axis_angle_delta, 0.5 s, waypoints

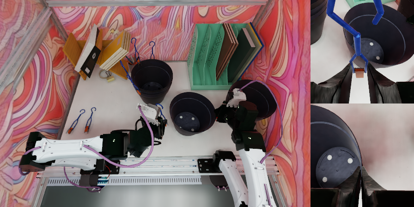R 233 -291 185, 87 9 -49, 0 -98 -19, 2. L 148 -16 268, 82 -53 -22, -49 -84 22, 23. Camera -111 15 849, 50 0 -86, -1 -100 -1

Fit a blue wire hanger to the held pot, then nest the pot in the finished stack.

right position: 0.1 0.0 0.4; rotation: -0.03 -0.93 0.38 0.7; gripper: 0.0
left position: -2.3 -5.7 3.5; rotation: -0.48 -0.87 0.13 16.4; gripper: 0.0
